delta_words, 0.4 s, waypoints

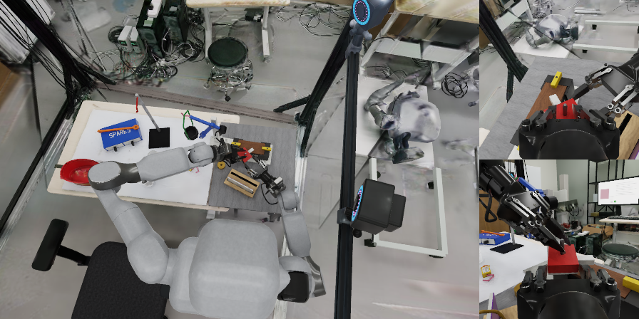R 56 1152 445, -63 18 76, 77 3 63, 52. L 46 1117 461, 65 70 30, 24 19 -95, 27. Camera 1294, 1 93 36, 100 -1 0

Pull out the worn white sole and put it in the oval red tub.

R right 0 close 41 L right 24 up 21 away 16 tipnear 1 ccw 16 tipleft 4 open 1
